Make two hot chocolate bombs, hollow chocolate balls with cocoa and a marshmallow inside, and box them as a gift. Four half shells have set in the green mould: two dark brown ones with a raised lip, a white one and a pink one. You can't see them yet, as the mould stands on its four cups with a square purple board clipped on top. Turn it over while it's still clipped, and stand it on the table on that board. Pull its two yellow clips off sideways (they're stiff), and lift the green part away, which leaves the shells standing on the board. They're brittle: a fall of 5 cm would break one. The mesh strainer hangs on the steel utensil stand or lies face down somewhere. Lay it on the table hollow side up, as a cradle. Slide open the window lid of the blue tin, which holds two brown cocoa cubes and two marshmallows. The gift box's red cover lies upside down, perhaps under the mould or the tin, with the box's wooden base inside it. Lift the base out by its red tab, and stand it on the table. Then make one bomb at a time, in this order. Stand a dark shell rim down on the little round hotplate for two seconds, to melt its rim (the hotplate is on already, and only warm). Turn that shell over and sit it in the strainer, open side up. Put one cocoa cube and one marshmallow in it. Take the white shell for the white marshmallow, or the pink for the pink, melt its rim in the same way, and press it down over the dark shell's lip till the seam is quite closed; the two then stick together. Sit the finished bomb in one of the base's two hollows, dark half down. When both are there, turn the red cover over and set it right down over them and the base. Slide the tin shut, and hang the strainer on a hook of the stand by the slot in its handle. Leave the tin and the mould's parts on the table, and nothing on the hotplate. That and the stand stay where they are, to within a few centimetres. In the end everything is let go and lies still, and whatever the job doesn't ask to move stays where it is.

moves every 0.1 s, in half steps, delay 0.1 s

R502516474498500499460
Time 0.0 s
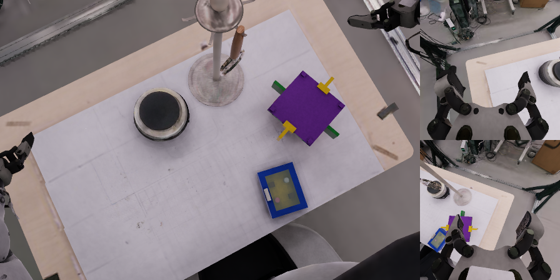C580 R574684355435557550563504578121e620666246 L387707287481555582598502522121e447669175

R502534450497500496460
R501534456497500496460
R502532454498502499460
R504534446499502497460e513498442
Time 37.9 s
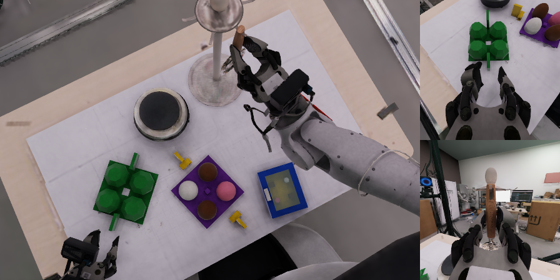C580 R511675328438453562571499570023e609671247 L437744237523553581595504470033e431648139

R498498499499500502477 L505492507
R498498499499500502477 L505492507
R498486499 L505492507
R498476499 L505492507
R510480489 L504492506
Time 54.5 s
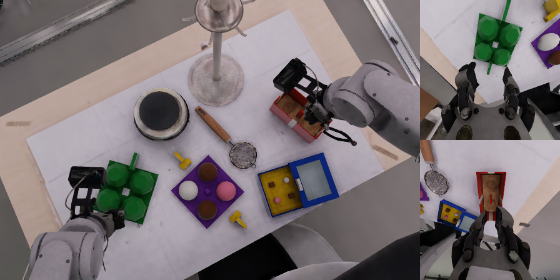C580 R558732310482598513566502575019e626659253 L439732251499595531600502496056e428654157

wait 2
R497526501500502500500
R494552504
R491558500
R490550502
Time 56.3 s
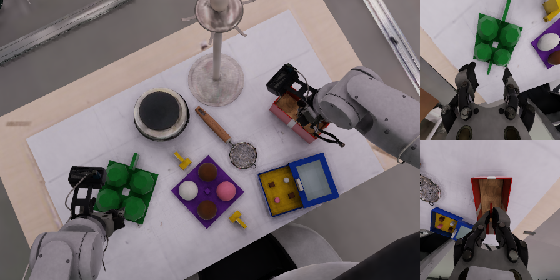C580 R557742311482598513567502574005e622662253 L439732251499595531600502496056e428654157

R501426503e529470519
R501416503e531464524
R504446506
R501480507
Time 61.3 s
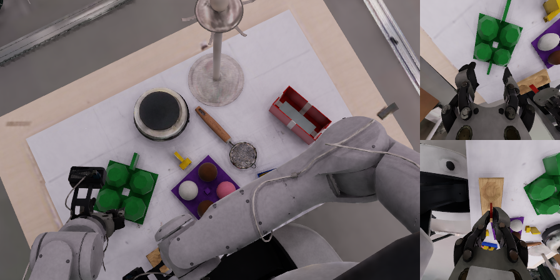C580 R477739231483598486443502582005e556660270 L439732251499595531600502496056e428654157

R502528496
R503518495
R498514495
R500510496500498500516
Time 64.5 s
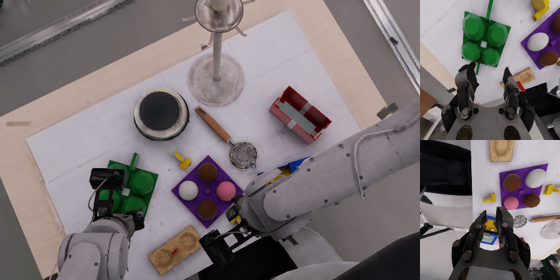C580 R516733250482597485443502582019e595649286 L450734251498595531600503497056e432658158

R541494525 L556506499
R542494523e548486492 L555506498
R549490526e559480489 L563508498
R562492533 L582510496
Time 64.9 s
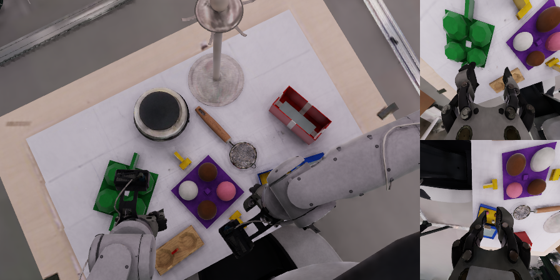C580 R526731255482597486442502582019e606645286 L462736250498595531600504497056e437662159

R540494522 L556506499
R540494524 L555506498
R549490526 L563508498
R559492533 L576510495
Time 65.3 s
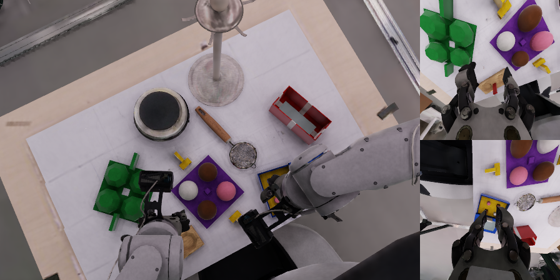C580 R533730259482597485442502582019e615640284 L472737250498595532600503497056e441665161

R542494523 L554508495
R519496511 L544506497
R504498502 L539506497
L541506498
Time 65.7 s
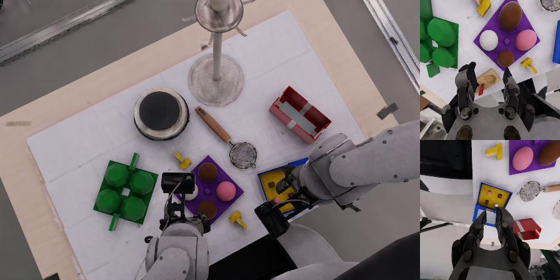C580 R542729264483597486443502582019e622635283 L483739249498595532600503497056e447668162

L532506498
L525504499
L521502499
L519502498
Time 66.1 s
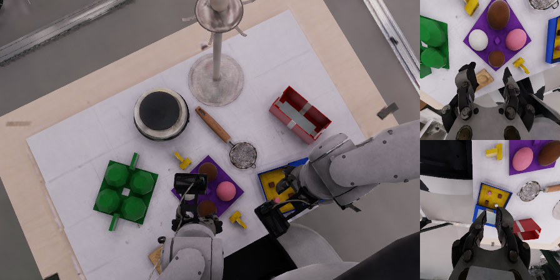C580 R541729264483597486443502582019e622635283 L490740249499595531600503496056e451669164

L519502498
L519504498
L518502500
L512502499
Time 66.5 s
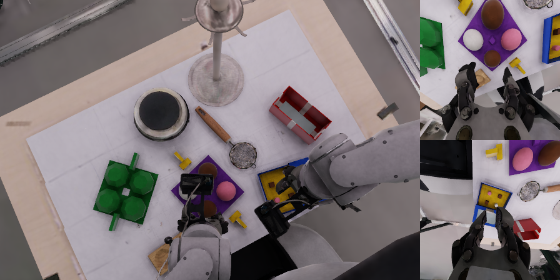C580 R541729264482597486443502582019e622635283 L493740249499595531600503496056e452670164

L505500498
hold
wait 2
L502524505
L501548512499502502500
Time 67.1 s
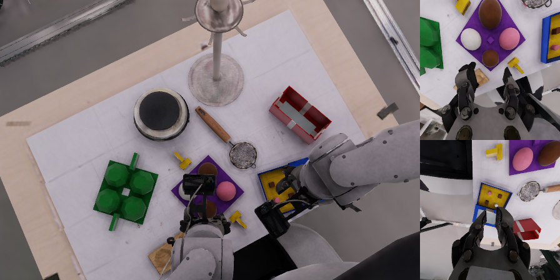C580 R541729264482597486443502582019e622635283 L494741249499595532600503496056e453670165

L500538504
L500528509
L503530512
L500524509
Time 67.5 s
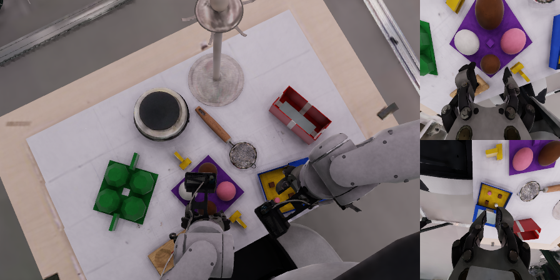C580 R541729264482597486443502582019e622635283 L494749250498595531600504495056e455671166

L501516507
L500516509
L501510507501500498495
L500504504501500498495
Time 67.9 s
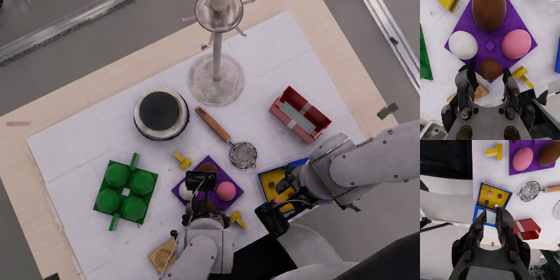C580 R541729264482597486443502582019e622635283 L494753251498595531600503495055e457672168

L501500503500500500490
L502500501498500499490
L501500503500500500490
L501500503500500500490
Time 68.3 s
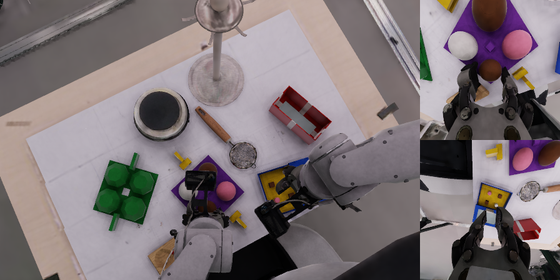C580 R541729264482597486443502582019e622635283 L494753251498595530600503495047e457672168

L501498503500500500495
L501498503500500500495
L501492503500500500495
L501484503501500498505
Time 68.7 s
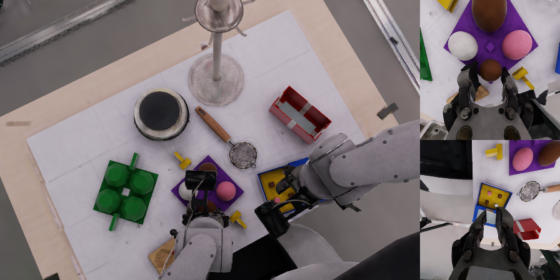C580 R541729264482597486443502582019e622635283 L494753251498595530600503495047e457672168

L500472504
L499466502
L498478504
L498492504
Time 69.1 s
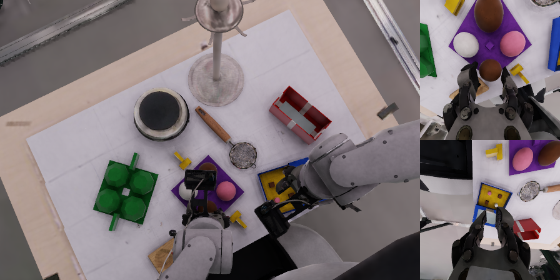C580 R541729264482597486443502582019e622635283 L494748251499595530600502495047e456671167

hold
hold
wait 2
L487472527500506500500
L476448553500512500500
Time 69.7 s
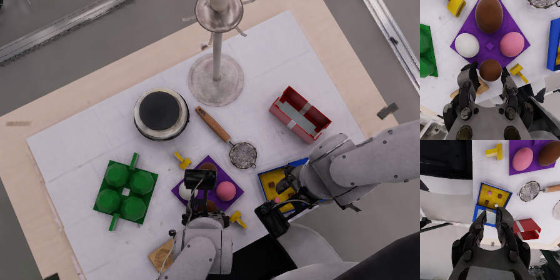C580 R541729264482597486443502582019e622635283 L494747252500595530600502494047e455671169

L466422579504516502500
L464414578502520501500
L461412584504520500500
L458414586504518500500
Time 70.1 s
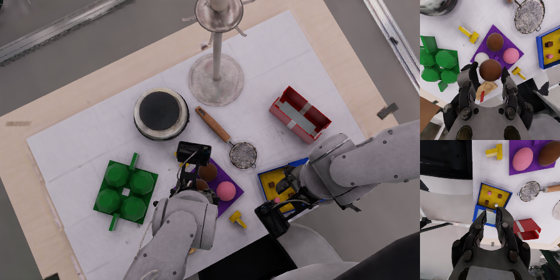C580 R541729264482597486443502582019e622635283 L488733265504596529598502481047e449669179

L458420586502518501500
L457422593502518501500e465462585
L462444582502514501500e467460577
L462460573503512504500
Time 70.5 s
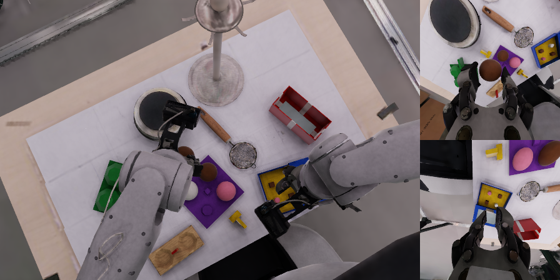C580 R541729264482597486443502582019e622635283 L480717282508595529595502468047e443664193

L469472563500512500500
L480480546501508498500
L477496547502508501500e484468541
L476510557500512500500e489462550
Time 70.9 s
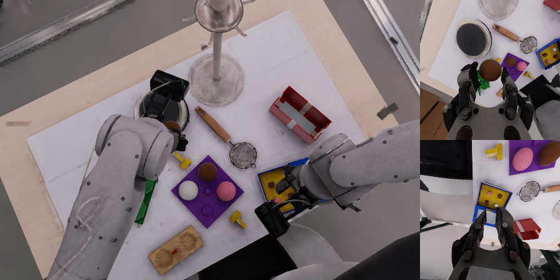C580 R541729264482597486443502582019e622635283 L475713293510595529592502461047e441658203

L463510567499512502500
L476506544
L486524533500506500500
L487548536500512500500
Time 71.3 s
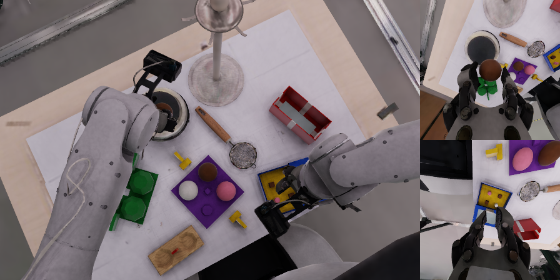C580 R541729264482597486443502582019e622635283 L470715304512595529589503454047e441652212

L482560538499512502500
L488538525499506502500
L493540514498506499500
L496550513500510500500
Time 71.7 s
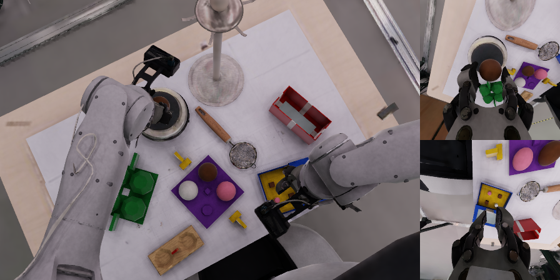C580 R541729264482597486443502582019e622635283 L467724310514595528585503448047e445650217

L493552505499506502500
L499538502
L502530501
L502518501
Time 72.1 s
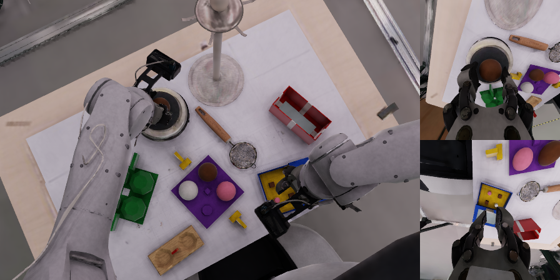C580 R541729264482597486443502582019e622635283 L466733311515595528583503445047e449650221

L502510501
L502508501
L502506501500502500514
L503504499498502499508
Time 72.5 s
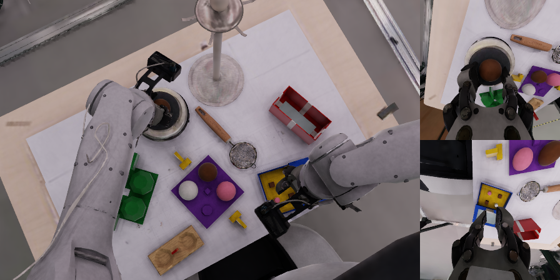C580 R541729264482597486443502582019e622635283 L466736311515595527583503445049e450649222

hold
hold
hold
hold
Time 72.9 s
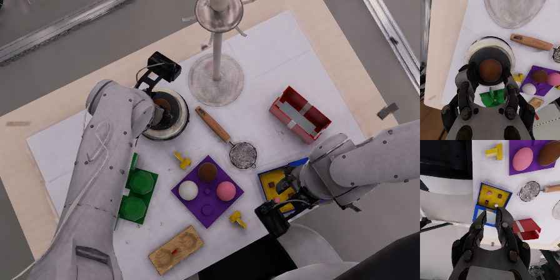C580 R541729264482597486443502582019e622635283 L466736311515595527583503444055e451649222

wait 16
L500500500500500500495
L500500500500500500495
L500500500500500500490
L500500500500500500490
L500500500500500500490
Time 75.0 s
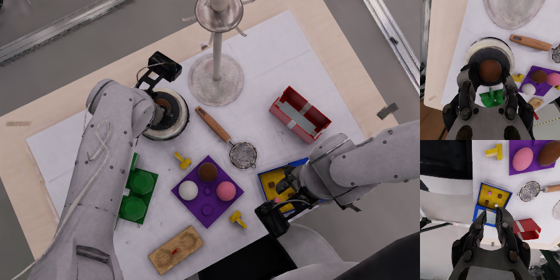C580 R541729264482597486443502582019e622635283 L466736311515595527583502444048e451649222

L500500500500500500490
L500500500500500500495
L500500500500500500495
L500480500500500500495
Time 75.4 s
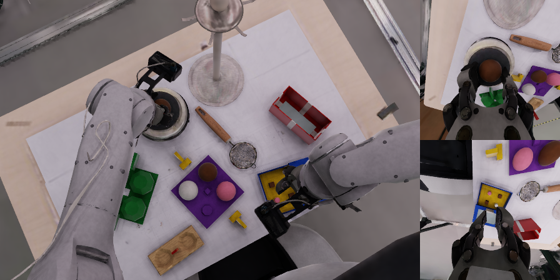C580 R541729264482597486443502582019e622635283 L466736311515595527583502444048e451649222

L500460500500500500505
L497468505
L496488505
L495496502
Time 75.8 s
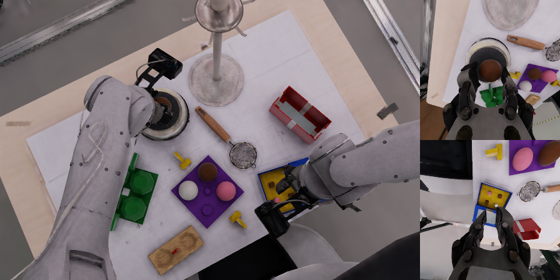C580 R541729264482597486443502582019e622635283 L467731311516595526583502444048e449649221

L495496502
L496498503
L496498503
L496498503
L496496503
L496496503
L498496504
L496496503
L496496503
L496496503
R501474516500500500540 L511486496512500493500
R501450534500500500540 L524476492522502486500
R496450540502500501529 L523484485520504487500
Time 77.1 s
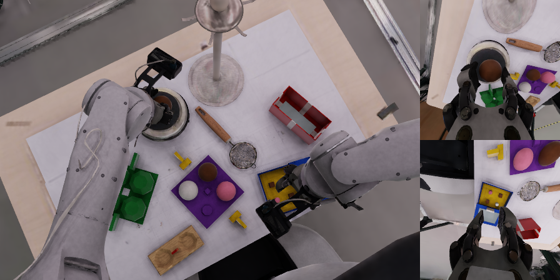C580 R542726265483597484442503582042e623633283 L468729311519593532583503444048e446651217

R498450541503500499510 L522486486518502486500
R502442541 L524482487520502487500
R500436549 L525482485520502487500
R499458533 L516490490513502491500
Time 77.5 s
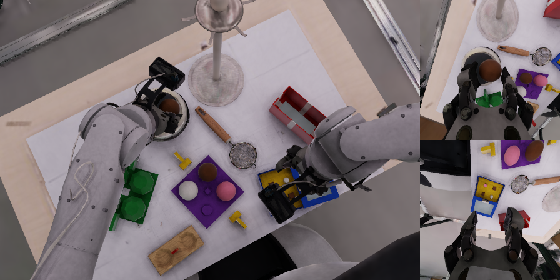C580 R542715272484597484442504581061e626627283 L473726309528585544582503443048e440655207

R498460532492510503500 L520486487517502488500
R499450533478516505500 L532474485527504482500
R497454547477522506500 L540474477530506479500
R497466538475524506500 L539476475530506479500
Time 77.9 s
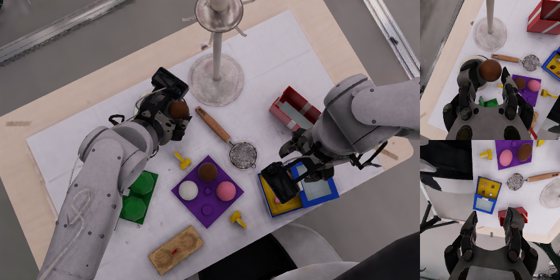C580 R542706277480595475448512585061e629623282 L479721306539573557581503441048e437658197

R498472530473524505500 L541476475530504479500
R497472530472522507500 L541476475530504479500
R497474530471522506500 L541476475530504479500
R497474530471524504500 L539478475530506479500
